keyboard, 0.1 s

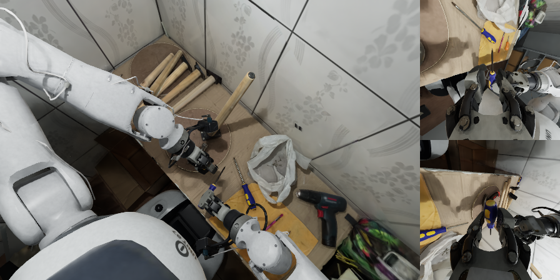R -11 667 4, -61 64 47, -55 -77 34, 28. L 4 639 96, 60 71 -37, 60 -71 -37, 19. Camera 840, 0 96 29, 100 0 0

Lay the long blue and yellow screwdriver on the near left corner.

R> x28 L> d7 f8 s4 z14
